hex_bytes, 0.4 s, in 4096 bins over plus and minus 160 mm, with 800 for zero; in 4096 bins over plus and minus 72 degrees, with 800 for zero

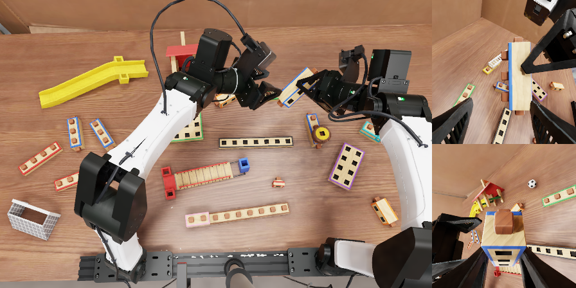R 205 626 365, -62 58 53, 66 75 -5, 31. L 125 627 377, 88 43 20, 34 -27 -90, 65. Camera 872, -1 94 34, 100 1 0

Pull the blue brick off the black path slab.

5F2AC36685D16A8587FFF7FD7FF80080080080048C
